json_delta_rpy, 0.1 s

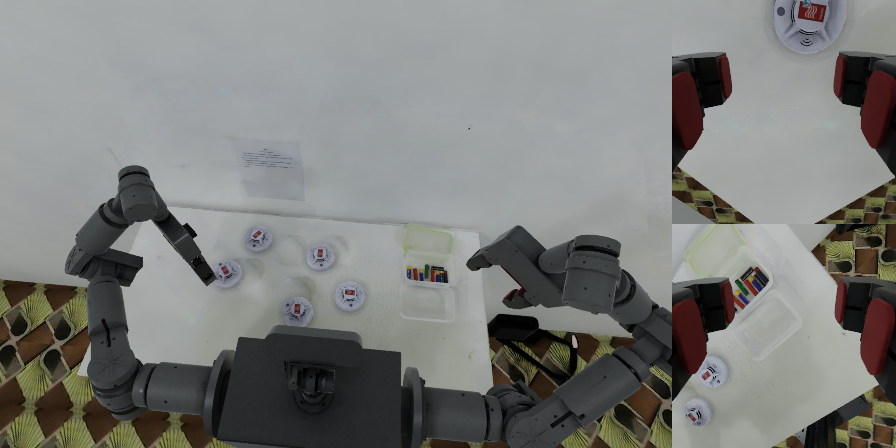R 346 -423 286, 30 0 -95, -65 -73 -21, 106. L 396 424 113, 3 -3 -100, -70 -72 0, 106. Camera -135 -40 1271, 53 4 -85, 9 -100 1

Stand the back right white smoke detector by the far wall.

{"left": {"position": {"x": 22.1, "y": -49.6, "z": -8.7}, "rotation": {"roll": -3.4, "pitch": -2.4, "yaw": -3.6}}}
